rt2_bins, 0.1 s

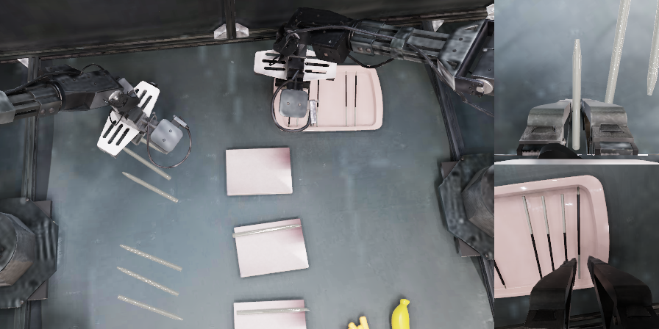R 277 -108 41, 0 0 -100, 19 98 0, 10. L 211 210 13, 1 0 -100, -82 57 -1, 7. Camera -184 14 937, 32 -2 -95, -10 -100 -1

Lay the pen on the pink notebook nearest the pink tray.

0 128 128 126 128 128 128 214 128 128 128 128 128 128 255
